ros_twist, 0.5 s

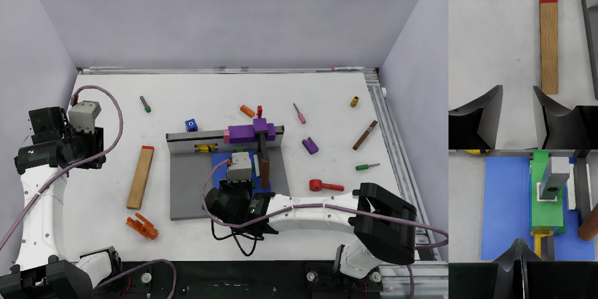R 225 -20 102, 86 6 -51, 7 -100 0, 0. L 271 345 201, 64 -10 -76, -15 -99 0, 35. Camera -168 9 954, 52 0 -86, -1 -100 0

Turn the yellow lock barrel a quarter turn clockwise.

right_twist: {linear: {x: -0.003, y: -0.026, z: -0.006}, angular: {x: 0.00, y: 0.00, z: 0.02}}
right_gripper: {position: 0.000}
left_twist: {linear: {x: 0.000, y: 0.000, z: 0.000}, angular: {x: 0.00, y: 0.00, z: 0.00}}
left_gripper: {position: 0.035}
